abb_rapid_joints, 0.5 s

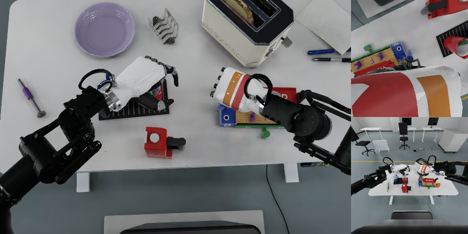R joints 82 -43 7 100 -113 24 1, 428 -99 252, 5 9 -99, 39 92 11, 4, tips -49 116 192, -56 145 211, -55 106 159, -75 108 152, -96 111 146. L joints -54 32 -33 -89 88 -11 7, 444 30 275, -21 -84 -50, 93 -33 16, 31, tips 34 110 189, 39 174 197, 42 129 142, 58 138 132, 77 146 123. Camera 166 35 1075, 26 -1 -97, -3 -100 0
T_ROB_R: MoveAbsJ [82.1,-42.5,7.1,100.1,-112.6,24.5,1.5], vmax, fine, tool0;
T_ROB_R: g_MoveTo 3.7;
T_ROB_R: Set_thumb [-48.6,115.7,192.0];
T_ROB_R: Set_index [-56.1,145.2,211.1];
T_ROB_R: Set_middle [-54.6,106.4,158.7];
T_ROB_R: Set_ring [-75.1,107.8,151.8];
T_ROB_R: Set_little [-95.5,111.3,145.9];
T_ROB_L: MoveAbsJ [-53.7,31.9,-32.7,-89.5,87.6,-10.8,6.9], vmax, fine, tool0;
T_ROB_L: g_MoveTo 31.0;
T_ROB_L: Set_thumb [34.3,109.6,188.5];
T_ROB_L: Set_index [38.6,174.1,196.9];
T_ROB_L: Set_middle [42.3,128.9,142.0];
T_ROB_L: Set_ring [57.5,138.0,132.0];
T_ROB_L: Set_little [77.0,145.7,123.0];

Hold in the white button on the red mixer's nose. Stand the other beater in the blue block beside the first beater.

T_ROB_R: MoveAbsJ [78.9,-38.9,3.8,93.7,-113.4,25.6,0.5], vmax, fine, tool0;
T_ROB_R: g_MoveTo 0.0;
T_ROB_R: Set_thumb [-48.6,115.6,192.1];
T_ROB_R: Set_index [-56.2,145.3,211.2];
T_ROB_L: MoveAbsJ [-53.0,33.4,-29.9,-76.4,93.1,-9.9,-6.7], vmax, fine, tool0;
T_ROB_L: g_MoveTo 29.1;
T_ROB_L: Set_thumb [34.3,110.4,188.4];
T_ROB_L: Set_index [38.7,173.3,196.8];
T_ROB_L: Set_ring [57.5,137.9,131.9];
